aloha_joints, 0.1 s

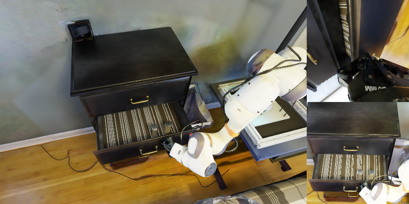R joints 40 45 -17 -107 -60 129 65, 608 103 -283, 34 -73 -60, -1 63 -78, 0. Camera 785 508 658, -16 -59 -79, -97 24 2
[0.707, 0.783, -0.290, -1.868, -1.044, 2.248, 1.141, 0.00]

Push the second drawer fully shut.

[0.675, 0.726, -0.351, -1.984, -1.147, 2.354, 1.197, 0.00]
